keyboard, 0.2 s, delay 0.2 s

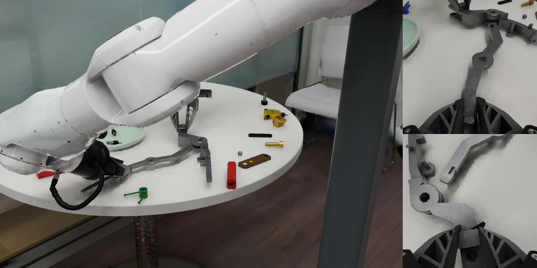R -47 422 1029, -3 89 -46, -99 5 16, 24. L -171 446 839, 49 57 66, 80 -1 -59, 12. Camera 465, 0 39 92, 100 0 0

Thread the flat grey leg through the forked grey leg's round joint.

R> r1 x24 L> r1 w1 x12
